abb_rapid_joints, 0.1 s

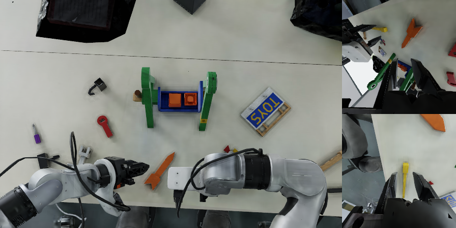R joints -89 -39 74 -25 99 88 -13, 176 -60 44, -2 2 -100, 100 4 -1, 32. L joints -32 98 -43 -38 44 -28 -13, 195 95 84, 29 -62 -73, 13 78 -61, 26. Camera 145 19 834, 24 2 -97, 10 -100 0
T_ROB_R: MoveAbsJ [-89.0,-38.7,73.8,-25.0,98.8,88.3,-12.8], vmax, fine, tool0;
T_ROB_R: g_MoveTo 32.3;
T_ROB_L: MoveAbsJ [-31.9,98.1,-43.1,-38.3,43.8,-27.7,-12.5], vmax, fine, tool0;
T_ROB_L: g_MoveTo 25.8;

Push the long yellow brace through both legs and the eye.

T_ROB_R: MoveAbsJ [-90.2,-38.6,80.3,-24.8,94.8,82.6,-11.0], vmax, fine, tool0;
T_ROB_R: g_MoveTo 31.8;
T_ROB_L: g_MoveTo 27.6;
